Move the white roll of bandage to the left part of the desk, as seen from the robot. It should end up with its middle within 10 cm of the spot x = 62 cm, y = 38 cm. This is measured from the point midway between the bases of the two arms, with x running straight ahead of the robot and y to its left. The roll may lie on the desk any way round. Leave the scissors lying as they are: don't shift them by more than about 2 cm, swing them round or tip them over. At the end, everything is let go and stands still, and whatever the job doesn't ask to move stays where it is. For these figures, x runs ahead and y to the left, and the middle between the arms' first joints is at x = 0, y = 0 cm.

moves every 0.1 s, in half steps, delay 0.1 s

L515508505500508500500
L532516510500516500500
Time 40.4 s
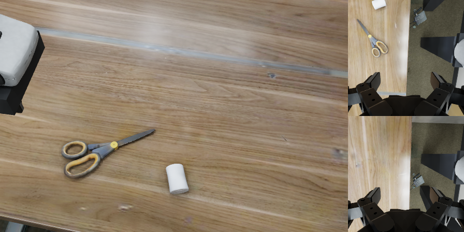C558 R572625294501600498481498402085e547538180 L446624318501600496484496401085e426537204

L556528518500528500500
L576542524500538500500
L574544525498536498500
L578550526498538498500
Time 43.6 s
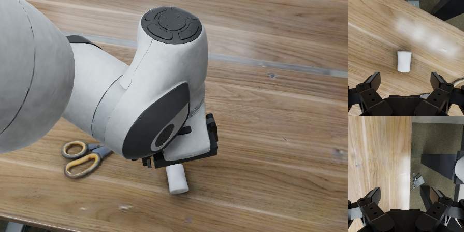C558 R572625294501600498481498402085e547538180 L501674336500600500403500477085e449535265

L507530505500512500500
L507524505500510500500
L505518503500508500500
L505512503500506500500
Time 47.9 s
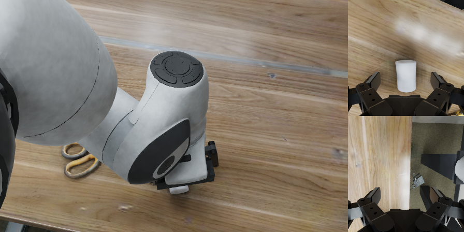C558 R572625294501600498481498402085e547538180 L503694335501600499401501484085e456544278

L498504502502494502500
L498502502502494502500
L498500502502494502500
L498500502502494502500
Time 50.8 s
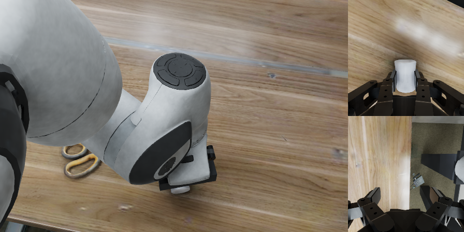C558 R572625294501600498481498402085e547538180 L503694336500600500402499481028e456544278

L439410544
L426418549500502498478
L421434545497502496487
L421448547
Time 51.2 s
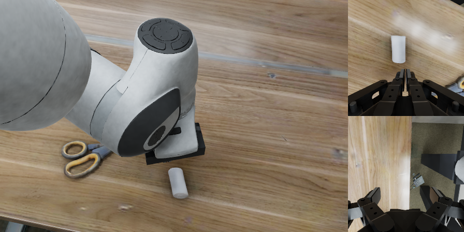C558 R572625294501600498481498402085e547538180 L496683344498600501402499480002e451540274

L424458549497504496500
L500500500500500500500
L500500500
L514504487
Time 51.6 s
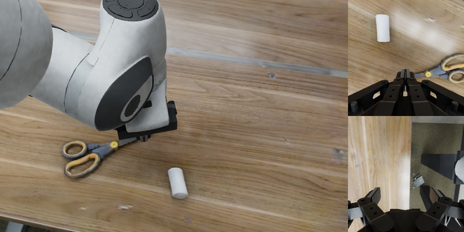C558 R572625294501600498481498402085e547538180 L487679350498600501402498478001e448539273

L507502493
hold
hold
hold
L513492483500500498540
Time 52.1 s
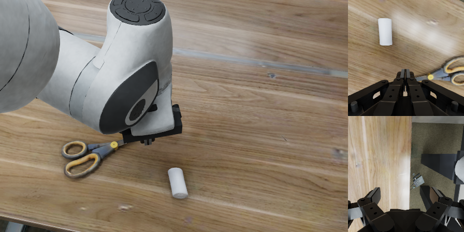C558 R572625294501600498481498402085e547538180 L488679349498600501402498479001e448539273

L527484469500500498540
L543484449499502496540
L551482435499502496540
L548484430499502496540
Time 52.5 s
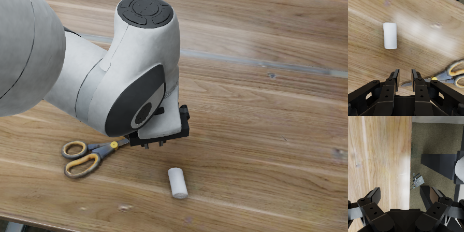C558 R572625294501600498481498402085e547538180 L492679347498600501402499480025e449539272

L540484433500500498540
L525486447500498498540
L518490456500498498539
L511494461499498496531
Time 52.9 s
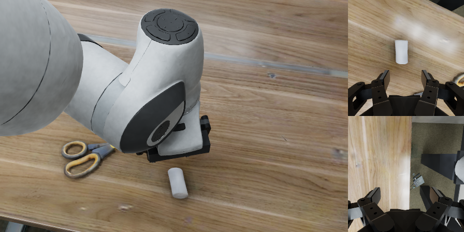C558 R572625294501600498481498402085e547538180 L499679340499600500402499481058e450538270

L509496464499498496522
L510496466499498496514
L512496467499498496506
L513496469
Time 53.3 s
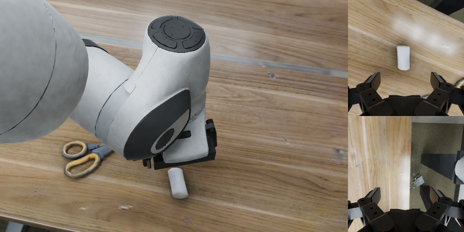C558 R572625294501600498481498402085e547538180 L501679337498600500402498481084e450538269

L513496469
L511496471
L508494476
L505494481
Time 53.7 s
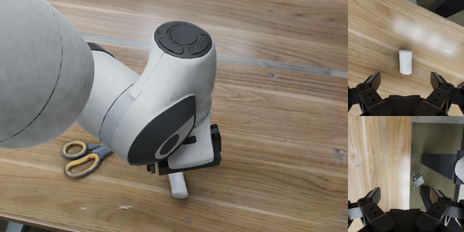C558 R572625294501600498481498402085e547538180 L502680335498600499402498481084e451538269

L501492484
L501492486
L501492486
L501492486
L501492486
L501492486
L499492486
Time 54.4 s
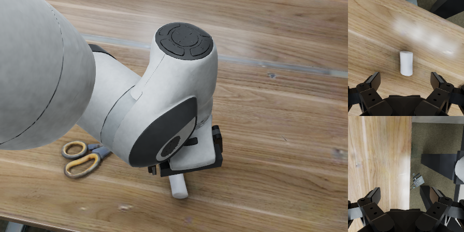C558 R572625294501600498481498402085e547538180 L503680335499600499402499480084e451537269

L498494488
L497496493
L499498496
hold
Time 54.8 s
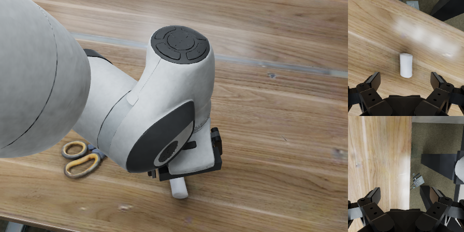C558 R572625294501600498481498402085e547538180 L503679333500600499402500479084e450537267

hold
hold
L502520500500500498500
L504542499500496498500
L502542500
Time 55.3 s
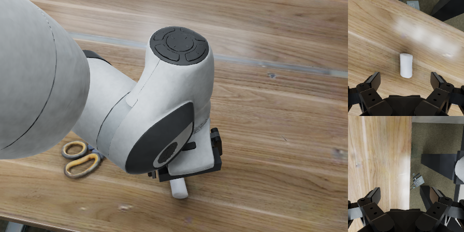C558 R572625294501600498481498402085e547538180 L503679333500600500402500479084e450537267

L502554500
L503556504500494502500
L503556506500494502500
L501552508
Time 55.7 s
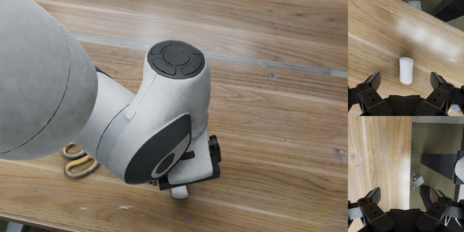C558 R572625294501600498481498402085e547538180 L503685332501600500403501477084e452538270

L500546510
L500540512500498502500
L501536514
L501534514
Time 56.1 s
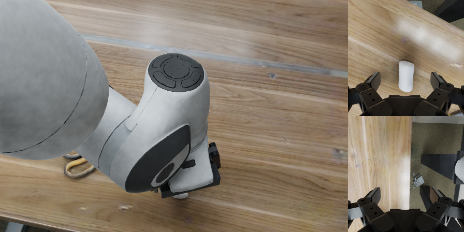C558 R572625294501600498481498402085e547538180 L503690331502600499403502476084e454541274

L501534514
L501532516
L501526516
L501522516
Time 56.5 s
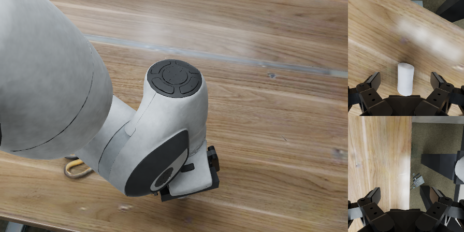C558 R572625294501600498481498402085e547538180 L503692331502600499403502475084e455542275

L503518518
L503514518
L503514518
L503514518
L503514518
L503514518
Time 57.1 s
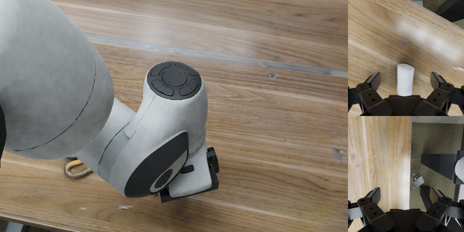C558 R572625294501600498481498402085e547538180 L503693331502600499403502475084e455542276

L503514516
L502512512
L501508506
hold
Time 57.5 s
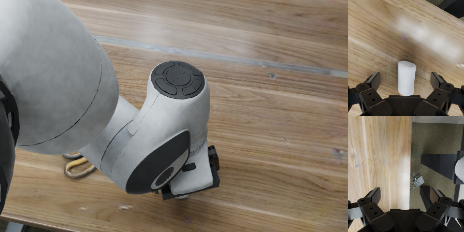C558 R572625294501600498481498402085e547538180 L503695333501600500403501475084e456543278

hold
L500494498
L500494498
L500494498
L500494498
L498494498
L498494498
L498494498
L498494498
L498494498
L498494498
L498494498
L498494498
L498494498500500500460
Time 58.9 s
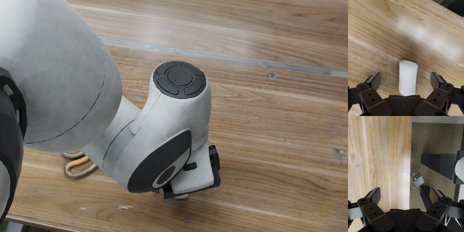C558 R572625294501600498481498402085e547538180 L503695333501600500403501475084e457544278

L497496496500500500460
L497496496500500500460
L497498494500500502460
L497500494500500502460
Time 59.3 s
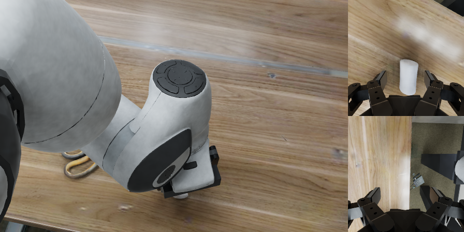C558 R572625294501600498481498402085e547538180 L504695333501600500403501475059e457544278

L497500494498500502460
L497500494498500500460
L495500495498500500463
L495500495498500500472
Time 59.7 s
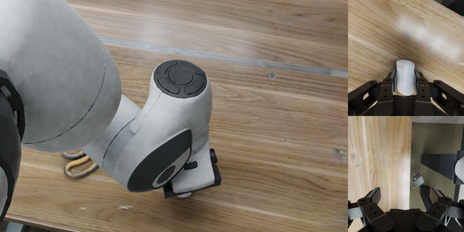C558 R572625294501600498481498402085e547538180 L504695333501600500403501475025e457544278

L495500495498500500477
L495500495498500500477
L495500495498500500477
L495500495
L495500495
L495500495
L497500494
L497500496
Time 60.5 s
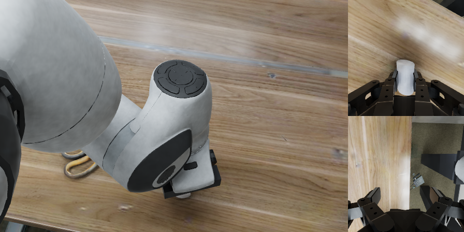C558 R572625294501600498481498402085e547538180 L503695333500600500403500475023e457544278

hold
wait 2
L498480500
L494464503
L479438518
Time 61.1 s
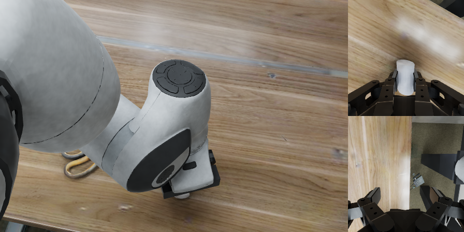C558 R572625294501600498481498402085e547538180 L503694333500600499403500475023e456543277

L463418531
L445420545
L435430553
L431444556
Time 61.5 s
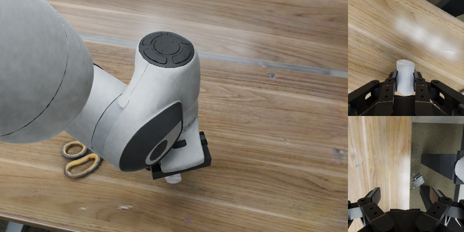C558 R572625294501600498481498402085e547538180 L498684338500600499403500474023e451539273

L454466537
L454478539
L454482545
L444480557
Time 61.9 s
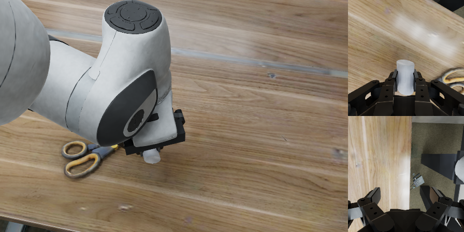C558 R572625294501600498481498402085e547538180 L488678344500600500403500474023e446537270

L457484551
L454486559
L451488562
L444488570
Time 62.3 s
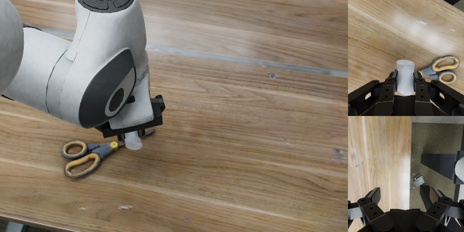C558 R572625294501600498481498402085e547538180 L480675350500600500403500474023e444537270

L458494559
L455498563
L452504568
L445508575
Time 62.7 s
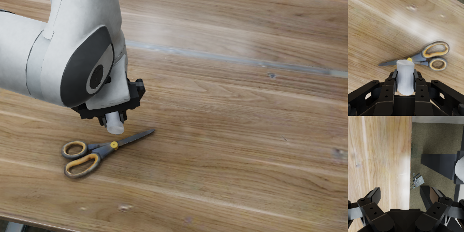C558 R572625294501600498481498402085e547538180 L471673357500600500403500474023e442537271

L457512565
L454516568
L452520572
L444520580
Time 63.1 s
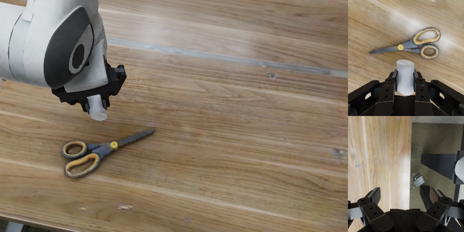C558 R572625294501600498481498402085e547538180 L463672364501600500403501474023e440538274

L458520567
L452524570
L451528572
L442530580
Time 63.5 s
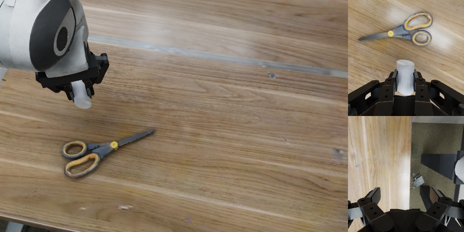C558 R572625294501600498481498402085e547538180 L455673371501600500403501474023e438540279

L456526567
L452532570
L451538572
L444542580
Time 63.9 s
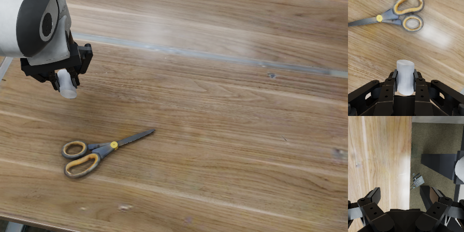C558 R572625294501600498481498402085e547538180 L447675379501600500403501474023e436543284

L456538567
L454548570
L454556570
L454560570
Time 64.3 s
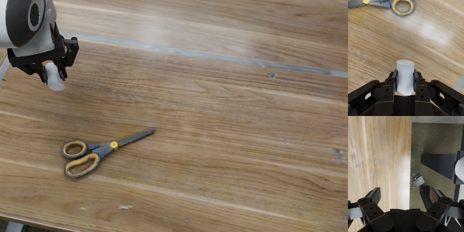C558 R572625294501600498481498402085e547538180 L439678385501600500403501474023e434547290

L459556563
L468558555
L478556547
L485554541
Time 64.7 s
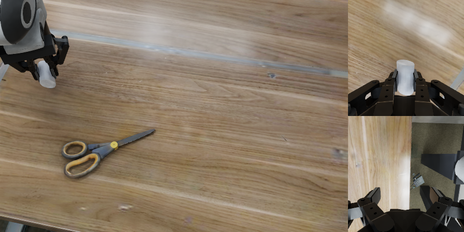C558 R572625294501600498481498402085e547538180 L433684391501600499403501474023e432552295

L489550539
L489546537
L490538534
L492536532
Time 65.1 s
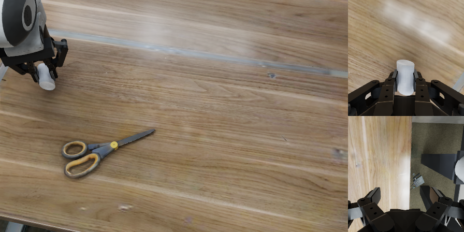C558 R572625294501600498481498402085e547538180 L431688393501600498403500474023e432556299

L493536530
L495538527
L497538527
L497534527
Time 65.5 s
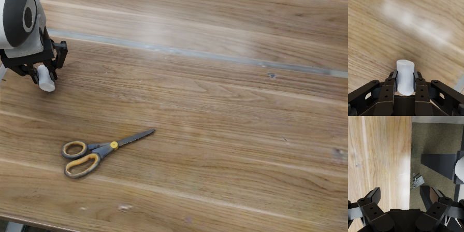C558 R572625294501600498481498402085e547538180 L430691393501600498403500474023e431558300

L497530527
L497524527
L497522527
L497520525506502501490
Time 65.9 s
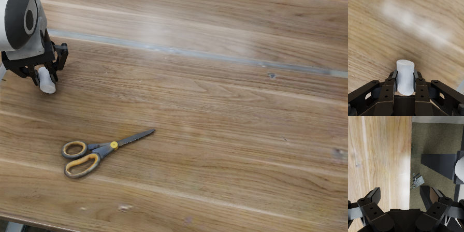C558 R572625294501600498481498402085e547538180 L430692394501600497403500474023e431559301

L497520525
L497520525
L498522523
L498522523
L498522521
L498522521
L498520521
L498520521
L498520521
L498520521
L498520521
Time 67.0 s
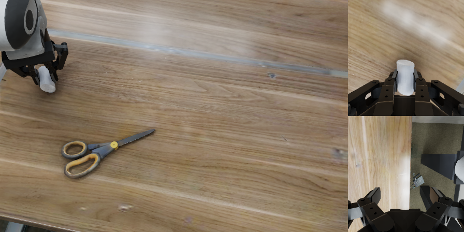C558 R572625294501600498481498402085e547538180 L430692394501600498403500474023e431559301

L497520519
L497516517
L500510512
L500502508
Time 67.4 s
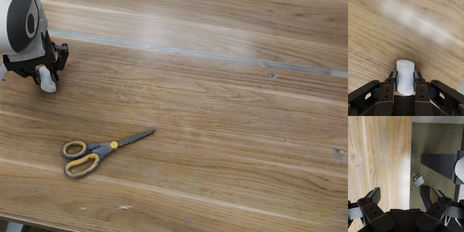C558 R572625294501600498481498402085e547538180 L430695396501600500403501475023e431560303

L501500506
L501498506
L501500504
L501500504
hold
L501500504500502500540
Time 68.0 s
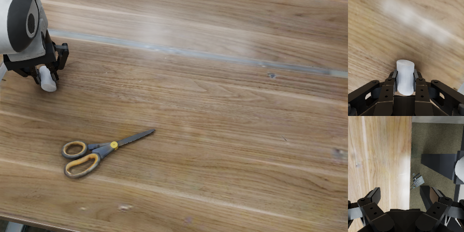C558 R572625294501600498481498402085e547538180 L430695396501600500403501475023e431561303

L501498504500502500540
L501498504500500500540
L500496502500500500540
L500474502498500500540
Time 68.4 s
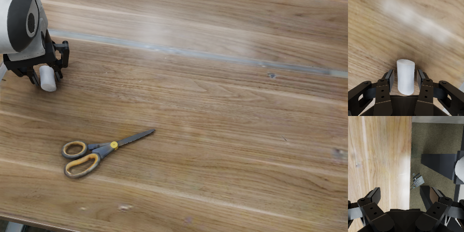C558 R572625294501600498481498402085e547538180 L430695397501600500403501475044e431561303

L500452500498500500536
L502408498498500500528
L500368492498500500520
L500354488496500501512
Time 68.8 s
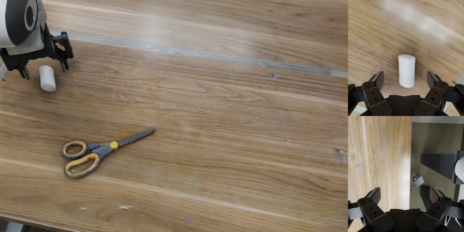C558 R572625294501600498481498402085e547538180 L430690399501600501403501475077e431559302

L501354484
L500398480
L500442478
L500480476
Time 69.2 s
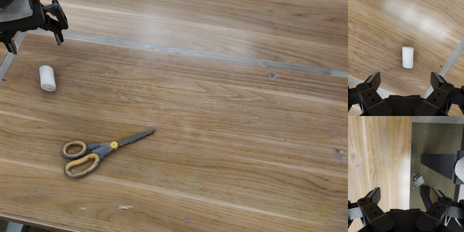C558 R572625294501600498481498402085e547538180 L430671400501600502403502475085e431552295

L500498476
L498500480
L499498484
L499496486
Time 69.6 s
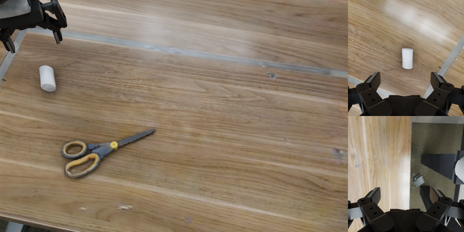C558 R572625294501600498481498402085e547538180 L430670399501600500403501475085e431551294

L499496486
L499496486
L500496488
L498496490
L499494492
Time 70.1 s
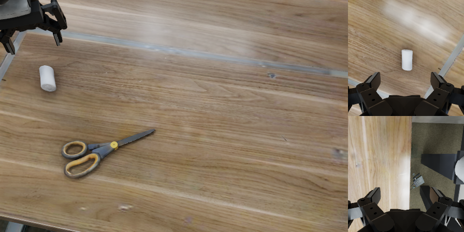C558 R572625294501600498481498402085e547538180 L430671398501600499403501475085e431551294

L499492494
L499492494
L499492494
L499492494
L499494494
L499494494
L499494494
L499494496
L499496496
L499496496
L500498498
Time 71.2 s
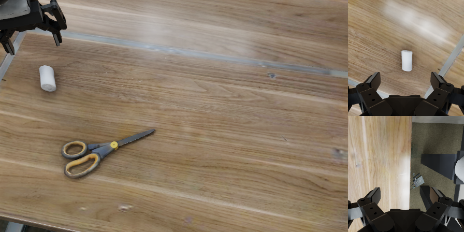C558 R572625294501600498481498402085e547538180 L430670397501600499403501475085e431550293

L498498498
hold
hold
hold
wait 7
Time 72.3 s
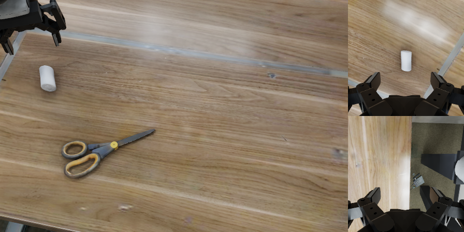C558 R572625294501600498481498402085e547538180 L430670397501600499403501475085e431550293

done
